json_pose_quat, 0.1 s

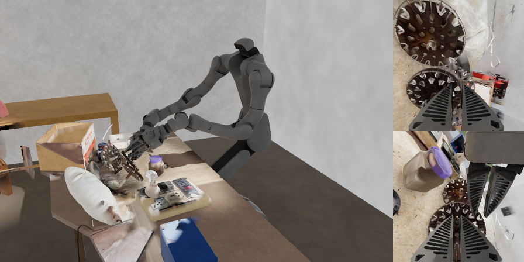R 509 8 80, 50 78 -36, 54 5 84, 13. L 545 44 127, 82 -24 -52, 54 -2 84, 21. Base. Camera 823 1754 868, -34 -88 -34, -93 36 0
{"right": {"position": [0.509, 0.008, 0.080], "rotation": [0.036, 0.400, 0.722, 0.563], "gripper": 0.013}, "left": {"position": [0.545, 0.044, 0.127], "rotation": [0.411, 0.662, 0.568, 0.264], "gripper": 0.021}, "base": [0.000, 0.000, 0.000]}

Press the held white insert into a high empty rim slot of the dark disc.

{"right": {"position": [0.508, 0.008, 0.080], "gripper": 0.000}, "left": {"position": [0.543, 0.039, 0.127], "rotation": [0.413, 0.663, 0.567, 0.262], "gripper": 0.003}, "base": [0.000, 0.000, -0.001]}
